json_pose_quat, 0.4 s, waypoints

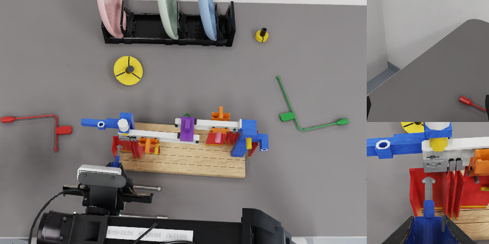R 202 123 162, 85 -2 -53, -7 -99 -8, 21. L 161 431 274, 75 54 -38, 60 -80 6, 85. Camera -5 9 853, 42 -4 -91, 0 -100 4
{"right": {"position": [0.202, 0.123, 0.162], "rotation": [0.018, -0.873, 0.052, -0.484], "gripper": 0.021}, "left": {"position": [0.161, 0.431, 0.274], "rotation": [0.151, -0.783, -0.280, -0.534], "gripper": 0.085}}

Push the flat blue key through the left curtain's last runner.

{"right": {"position": [0.211, 0.116, 0.162], "rotation": [-0.014, -0.862, 0.034, -0.506], "gripper": 0.000}, "left": {"rotation": [0.152, -0.783, -0.281, -0.534], "gripper": 0.086}}
